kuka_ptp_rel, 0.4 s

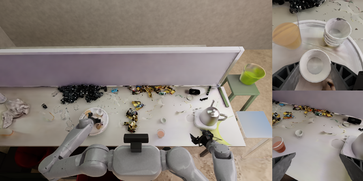R joints 6 50 -32 -119 50 7 34, 249 -417 205, 76 27 -59, 35 -94 2, 82. L joints 106 -24 -80 -109 -84 33 30, 402 363 82, 57 4 -82, 7 -100 0, 44. Camera -171 -14 1333, 57 2 -82, 1 -100 -2

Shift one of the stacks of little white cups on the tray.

L: PTP_REL {A1 0.06, A2 0.16, A3 -0.05, A4 0.05, A5 0.31, A6 0.07, A7 -0.63}
L: GRIP(60.2)
